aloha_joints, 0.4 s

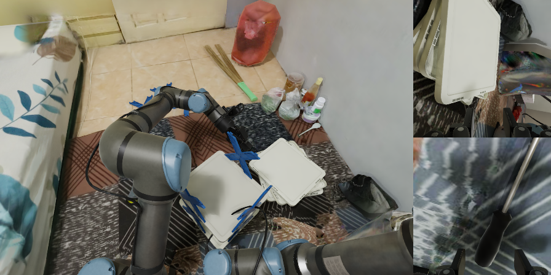R joints 10 -67 -151 -75 86 -11, 126 -143 32, 14 -35 -93, 93 36 0, 56. L joints -95 -130 -74 -109 36 48, 567 -102 151, -45 -78 -42, -21 -37 91, 35. Camera 28 -15 943, 57 10 -81, 17 -99 0
[-1.662, -2.270, -1.284, -1.902, 0.634, 0.838, 0.40, 0.171, -1.171, -2.640, -1.304, 1.510, -0.185, 0.64]

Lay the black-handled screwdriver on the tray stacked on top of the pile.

[-1.662, -2.270, -1.284, -1.902, 0.634, 0.838, 0.40, 0.172, -1.196, -2.657, -1.262, 1.510, -0.184, 0.18]
